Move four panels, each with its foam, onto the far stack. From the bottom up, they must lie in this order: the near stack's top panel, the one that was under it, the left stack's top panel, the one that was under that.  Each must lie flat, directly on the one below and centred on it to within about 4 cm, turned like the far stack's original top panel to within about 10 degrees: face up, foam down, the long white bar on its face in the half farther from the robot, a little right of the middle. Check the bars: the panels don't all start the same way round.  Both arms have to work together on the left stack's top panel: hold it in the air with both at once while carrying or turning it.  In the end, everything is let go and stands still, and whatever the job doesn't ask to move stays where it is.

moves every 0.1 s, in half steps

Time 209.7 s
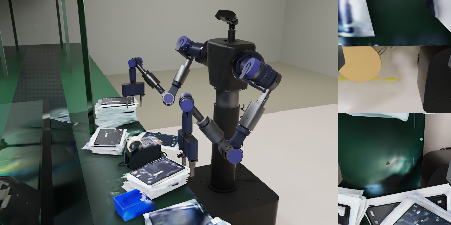C520 R436692800500600500595501531090e497671785 L521692579503600501468501595089e574678592

R497500490492496493460 L500500500499500504460
R493502478483490487460 L500498496499500508460
R493500478476486491460 L501498498500500504460
R495498479472486494475 L501498498500500500460
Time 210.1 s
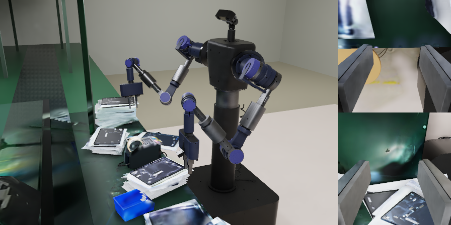C520 R435692797506599489593498537040e492669785 L521692579500600500468500595039e576678592

R499498480473488499491 L500498496500500500461
R500496483473486505500 L500498496500500500478
R503496486472486507500 L501498496
R505496487473488509500 L501496496
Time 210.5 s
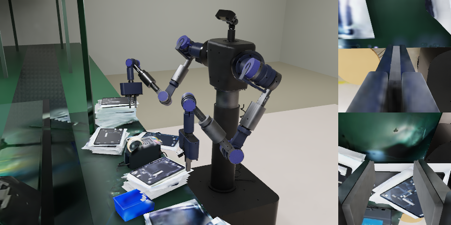C520 R434690794506594466588511547032e489668786 L521692579500600500468500595000e576678592

R506494489474488514500
R508494490475486514500 L500498500e507498488
R508494490475488516500 Le507498488
R509494493477488517500 L500498500
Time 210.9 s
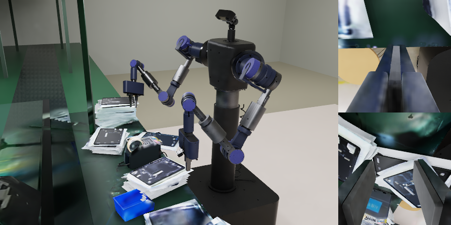C520 R435689792500586449580531551032e490669787 L521692580500600500468500595000e576678591

R511494493478488520500 L495494509501500503500
R511492493477490521500 L493488514503500503500
R511492493479490522500 L494486517504502501500
R510492495479488522500e526520516 L491486518504502501500
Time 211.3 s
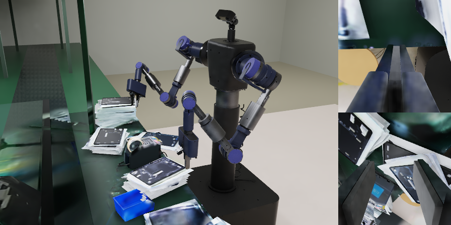C520 R437686791491575435568552551032e494671788 L520690582499600502469498595000e574677592

R514492497479490522500e530522522 L491488518504502501500
R516490497480490525500 L493488519504502501500
R513490499482492525500 L491486518e491494497
R514492497483492523500 L492486516504502501500e492494493
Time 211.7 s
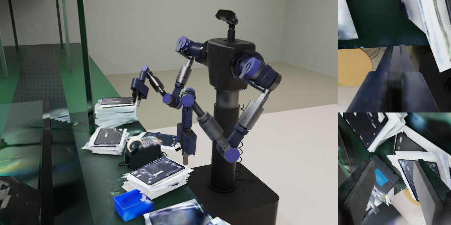C520 R440684792484564425555569547032e498674791 L518688587498600505470495595000e571677593

R510496497491496514500e531520520 L496492511
R510494497490496516500e540522525 L497492509
R515492499485492524500 L493488514498500499500
R517490500482492525500 L492486516497502501500
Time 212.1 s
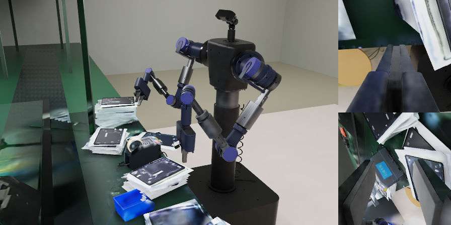C520 R443682792479554418541581543032e504677794 L517686588498600505471494596000e569676594

R515490499483494528500 L492486516
R517488500483496528500e551520519 L494488517498502499500
R519488501484494526500e557522525 L493486519e486490493
R521490501484494526500 L491486518e486490491
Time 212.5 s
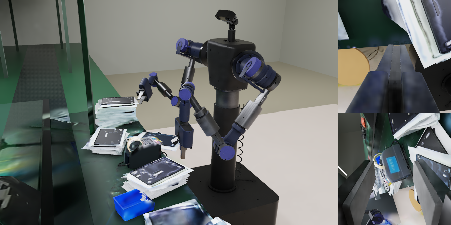C520 R447679792473536410517593532032e513680797 L515683594498600504472495596000e566675595

R519488501483496528500 L492488516498504499500
R511494498490498516500e530508507 L497492509
R503500497e520506509
hold
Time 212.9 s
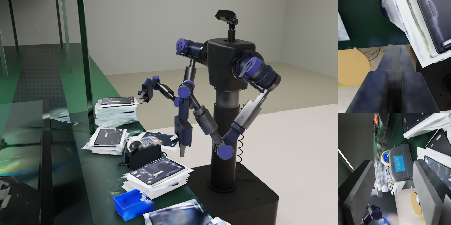C520 R448677793472528408507596527032e517682798 L514681594498600503473496596000e564674595

hold
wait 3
R503506492499498502500e510502502
R514520480499490508500e538508512
R530538460496482516500e572514524
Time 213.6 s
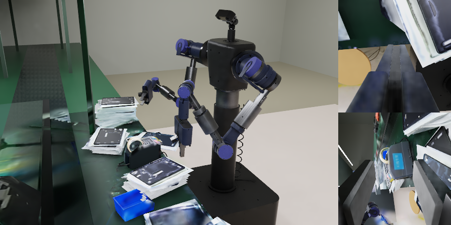C520 R450680789475526407501597526032e524682800 L514681594498600503473496596000e564674595

R549558441491476518500e605514534
R575576430487476517500e630508546
R599586423481480512500e650496551
R620594423477488504500e659482554
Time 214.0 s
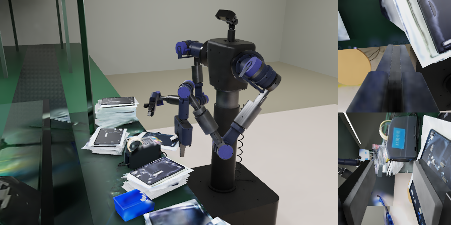C520 R467696774488512401485598513031e551683809 L514681594498600503473496596000e564674595

R635598428476496495500e656466551
R649600438481504489500e648452550
R650596451485510482500e635444545
R637582465492512480500e606446535
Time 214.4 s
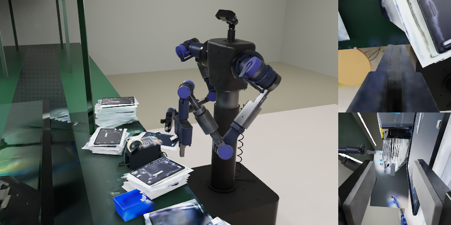C520 R493714762486499401491600501031e578675818 L514681594498600503473496596000e564674595

R611562477497510484500e578454525
R573538488500506489500e546470515
R529514496e515490506
R504502500
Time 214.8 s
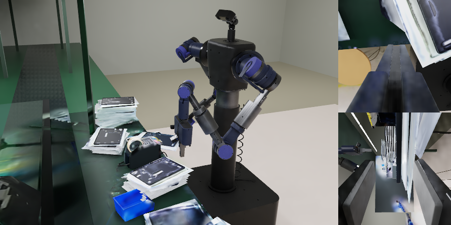C520 R510724759480500402499600500031e590668822 L514681594498600503473496596000e564674595

hold
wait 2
L488502510499502502500e497500503
L457508546500512506500e490498516
L423514598500524513500e482498532
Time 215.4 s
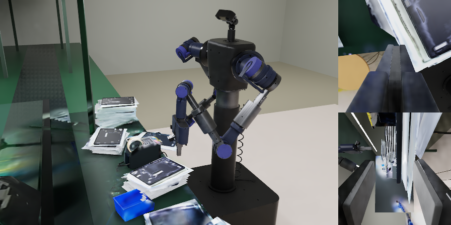C520 R509724759480500402499600500031e590668822 L508682601495600503480496598000e562673597

L401518647501532520500e476496547
L394522689502538524500e473494556
L402522724504544525500e472492564
L422518746506548525500e470490570
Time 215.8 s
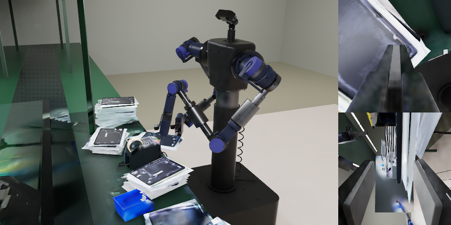C520 R509724759480500402499600500031e590668822 L488687638481598508506493600000e558672607

L449514754507546526500e474488569
L477512741508542524500e480488567
L498508708508538520500e485488558
L508506658505528515500e488490545
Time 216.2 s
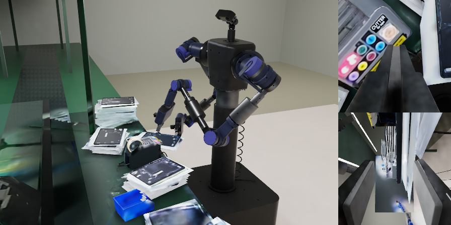C520 R509724759480500402499600500031e590668822 L482690693468592523541492591000e553670622

L510504595503516510500e492494527
L505500534501506503500e498498510
L500500504
hold
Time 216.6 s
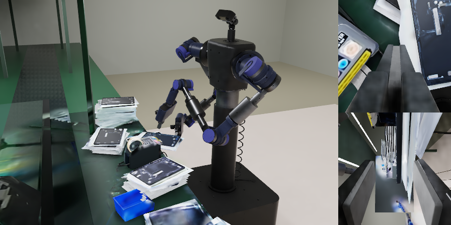C520 R509724759480500402499600500031e590668822 L483690701466591526546492589000e552669625

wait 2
L497502509501502503500e497498497
L485510535501502509500e488492493
L475524563501502515500e478482490
L472540581501504520500e469476486
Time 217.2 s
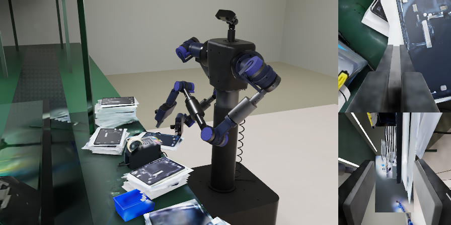C520 R509724759480500402499600500031e590668822 L480692710462588527547493588000e550667624

L476556589503508520500e465472485
L483572586503510520500e465470485
L490578569502510518500e467470486
L497578550502512511500e473474488
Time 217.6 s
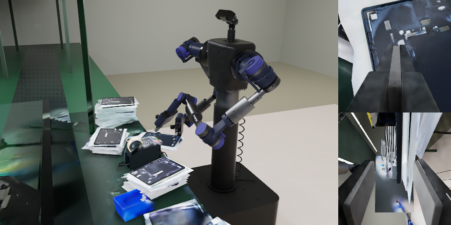C520 R509724759480500402499600500031e590668822 L477707728451581533553498585000e542661621

L501566532502510507500e480480491
L503542516500506504500e487488495
L500514506e494496498
hold
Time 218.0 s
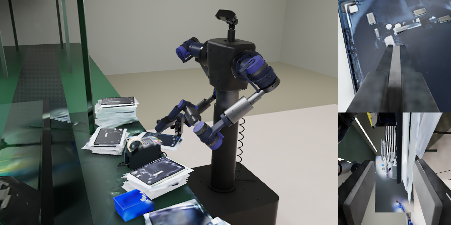C520 R509724759480500402499600500031e590668822 L477716733450579536557499582000e540658620

hold
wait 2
R496502482e496502492
R489504449e493504474
R487502442e491504471
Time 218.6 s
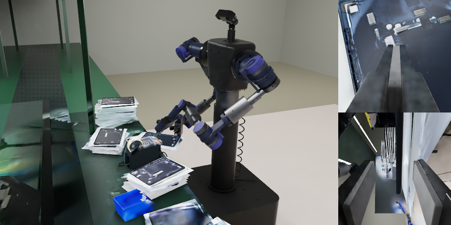C520 R508724753480500402499600500031e589668819 L477716733450579536557499582000e540658620

R494500470e495502485
R498498493
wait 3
L501502498
L499504497
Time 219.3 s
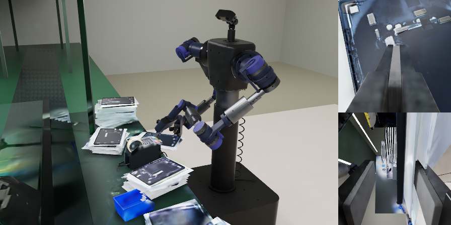C520 R507724750480499402499600500031e589669817 L477716733450579536557499582000e540658620

L499504497
L501504498
L501504498
L499504497
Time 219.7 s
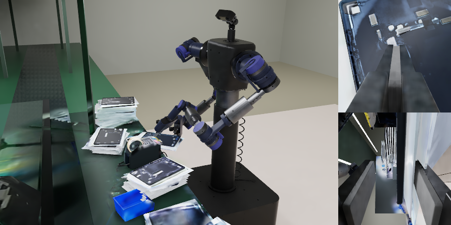C520 R507724750480499402499600500031e589669817 L476717732450579536557499582000e540658619

L500504496
L501506496
L499506497
L499504497
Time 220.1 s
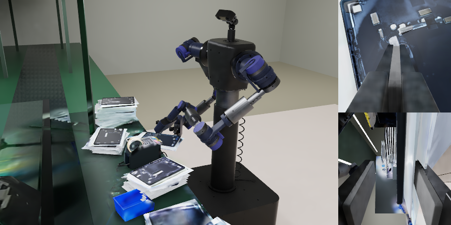C520 R507724750480499402499600500031e589669817 L476717732450579536557499582000e540658619

L499504497
L501504498
L501504498
L500506496
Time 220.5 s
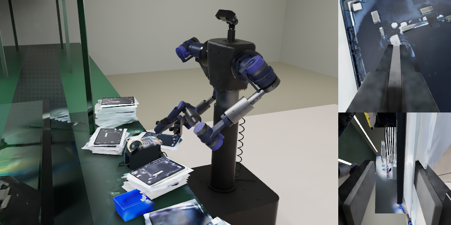C520 R507724750480499402499600500031e589669817 L476718731450579536557499582000e540659619

L500506496
L499504497
L501504498
L501504498
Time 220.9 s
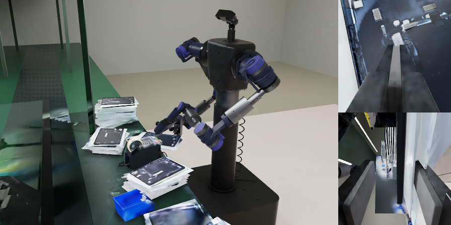C520 R507724750480499402499600500031e589669817 L476719731450579536557499582000e540659618

L501504498
L500506500
L500506500
L501506498
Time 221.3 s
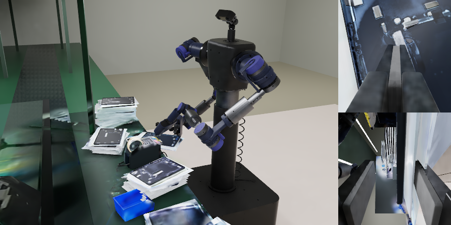C520 R507724750480499402499600500031e589669817 L476720730450579536557499582000e540659618

L500504500
L500504500e494494500
L500506500
L501506498
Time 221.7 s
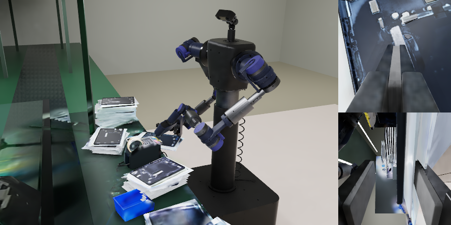C520 R507724750480499402499600500031e589669817 L476722731450579536558499582000e540659618

hold
L500504500
L500504500
L500504500
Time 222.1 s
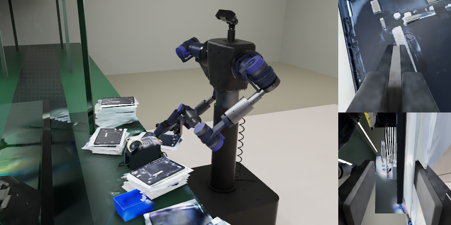C520 R507724750480499402499600500031e589669817 L476722730450579536557499582000e540659618

L500506500
L501506498
L500500500
hold
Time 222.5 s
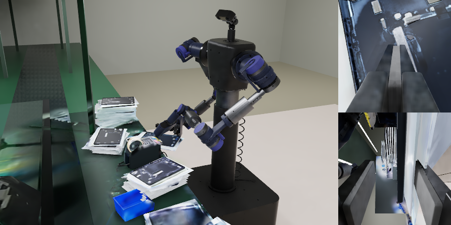C520 R507724750480499402499600500031e589669817 L475722731449578536557500582000e540659618

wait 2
L505498491
L511492483
L513496477
L513500475
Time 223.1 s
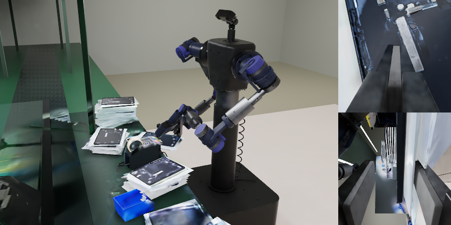C520 R507724750480499402499600500031e589669817 L478721727450578536558499582000e541660614

L513500475
L513500475
L513500475
L513500475
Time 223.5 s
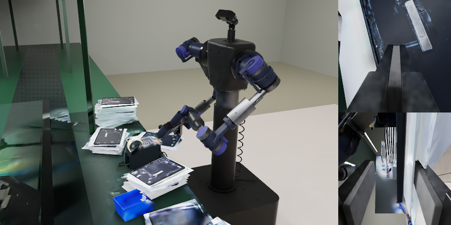C520 R507724750480499402499600500031e589669817 L481721722450578536558499582000e543661609

L515500476
L511502483
L509502482
L513500477
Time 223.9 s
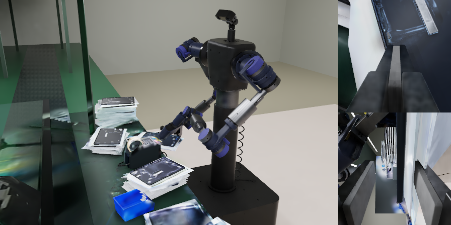C520 R507724750480499402499600500031e589669817 L483721719450578536558499582000e545661605

L513500475
L513500475
L515500476
L513500475
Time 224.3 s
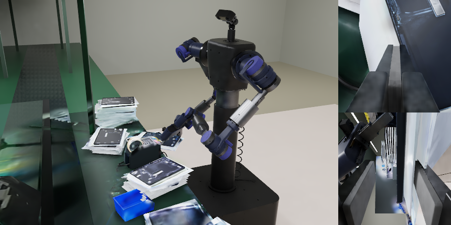C520 R507724750480499402499600500031e589669817 L487721713450579536558499582000e547662600

L513500475
L509500482
L503502492
hold
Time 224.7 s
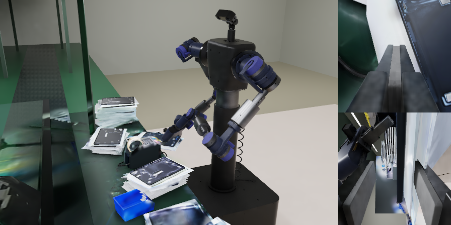C520 R507724750480499402499600500031e589669817 L488721710450579536558499582000e549663597

L500508500
L500518500
L504514512
L508504524
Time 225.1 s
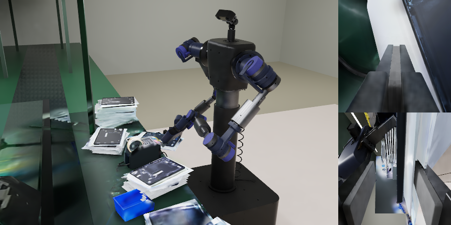C520 R507724750480499402499600500031e589669817 L488724710449579535557500582000e550663597

L507500526
L507500526
L507498526
L509500522
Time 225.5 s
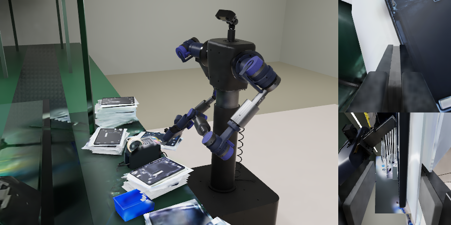C520 R507724750480499402499600500031e589669817 L490724716449579535557500582000e549664601

L497460486
L486420452
L488446470
L495488490
